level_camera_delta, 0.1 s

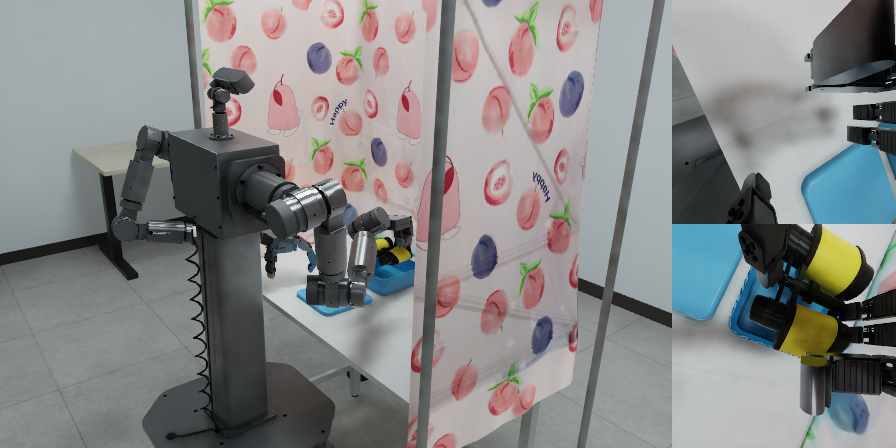R 174 750 1811, -7 99 9, -89 -2 -46, 87, tips -58 -46 147, -87 -146 147, -64 -168 144, -6 -90 63. L -166 815 1801, -6 97 -23, 74 20 64, 123, tips -62 50 146, -91 186 128, -72 216 121, -11 105 32. Camera 874, 0 34 94, 100 0 0

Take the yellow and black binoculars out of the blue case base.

R499501500501499500473t500500500i500500500m500500500r500500500 L500502497500500500501t501500500i500500500m500500500
